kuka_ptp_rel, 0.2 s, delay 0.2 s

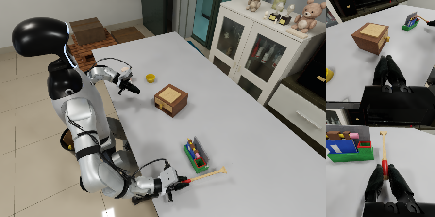R joints 13 -71 55 19 87 -47 -5, 250 -381 39, 93 -24 -28, -24 -97 2, 12. L joints 11 28 0 -43 -9 53 -40, 257 94 112, 65 -64 -42, -70 -71 0, 0. Camera 63 -555 719, 31 59 -74, 89 -46 0

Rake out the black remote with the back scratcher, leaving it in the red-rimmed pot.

R: PTP_REL {A1 2.00, A2 1.41, A3 0.81, A4 -0.09, A5 -18.56, A6 -3.41, A7 -7.98}
R: GRIP(0.0)
